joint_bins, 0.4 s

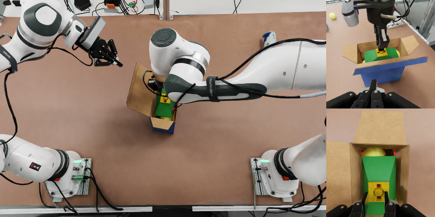R joints 34 14 32 -103 -8 115 78, 281 22 270, 0 -1 -100, -16 -99 1, 31. L joints -23 -15 2 -131 -49 106 111, 363 205 371, -28 -69 -67, -92 38 0, 0. Camera -81 21 1039, 35 1 -94, 0 -100 -1

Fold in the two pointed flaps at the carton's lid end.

125 141 124 161 136 102 118 76 128 128 128 128 128 128 128 0
